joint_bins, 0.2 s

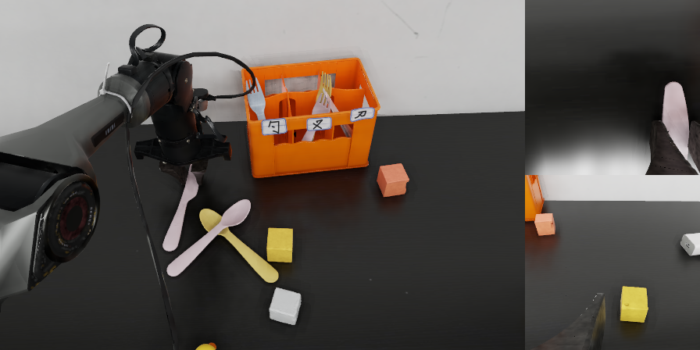R joints -5 -1 2 -3 24 1, 170 -317 126, 92 -11 -38, -10 -99 5, 100. L joints -15 136 -115 1 64 -14, 495 170 13, 12 -1 -99, -7 -100 0, 21. Camera 18 38 558, 66 2 -75, -1 -100 -4

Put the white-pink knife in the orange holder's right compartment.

128 128 128 128 128 128 255 128 121 125 127 132 128 42
